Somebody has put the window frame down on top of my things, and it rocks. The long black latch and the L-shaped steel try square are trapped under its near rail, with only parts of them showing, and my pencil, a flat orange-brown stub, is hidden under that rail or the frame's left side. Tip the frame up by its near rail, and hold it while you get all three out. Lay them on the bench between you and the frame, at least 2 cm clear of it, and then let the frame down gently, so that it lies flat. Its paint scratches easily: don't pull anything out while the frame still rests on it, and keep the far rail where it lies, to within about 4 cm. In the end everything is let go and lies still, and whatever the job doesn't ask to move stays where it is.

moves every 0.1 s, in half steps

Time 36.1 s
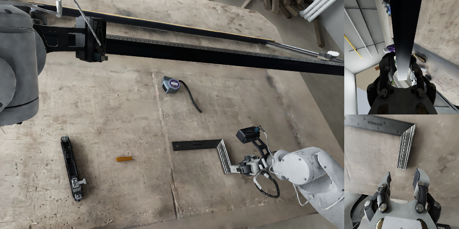C552 R619667327489594532593498537062e679611248 L463589341485558580513581443033e431590236

R494500538500510498500
R488500530500508500500
R488502530500512500500e487508536
R483500531500512500500e487504536
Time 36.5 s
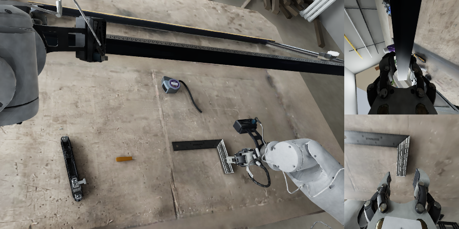C552 R617667333492594533596498529062e678611256 L463589341485558580513581443033e431590236

R491498527500508500500
R492500521502506500500
R493502515500506500500
R491502513500506500500e496492520
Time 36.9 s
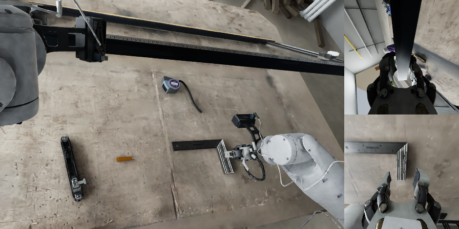C552 R616667337494594534597497525062e676613260 L463589341485558580513581443033e431590236

R491500514e498488520
R497500514500504500500
R495500513
R494502507
